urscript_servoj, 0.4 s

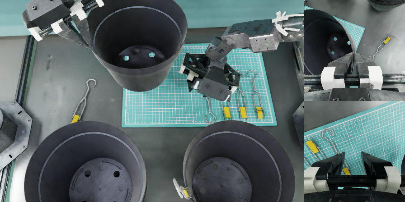R joints -22 5 28 15 46 -103, 103 -103 79, -10 25 -96, 32 93 21, 38. L joints 35 -14 12 -23 84 105, 115 163 285, -24 -35 -90, -37 89 -25, 1. Camera -275 16 767, 45 1 -89, -1 -100 -2
servoj([-0.3796, 0.0902, 0.4877, 0.2701, 0.8027, -1.8046]) # right
rq_move(84) # right
servoj([0.6072, -0.2499, 0.2027, -0.4062, 1.4575, 1.8273]) # left
rq_move(250) # left

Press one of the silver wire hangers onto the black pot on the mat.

servoj([-0.3358, 0.0806, 0.5350, -0.0074, 0.7626, -1.6904]) # right
rq_move(82) # right
servoj([0.6319, -0.1810, 0.2593, -0.4172, 1.3650, 1.8965]) # left
rq_move(255) # left
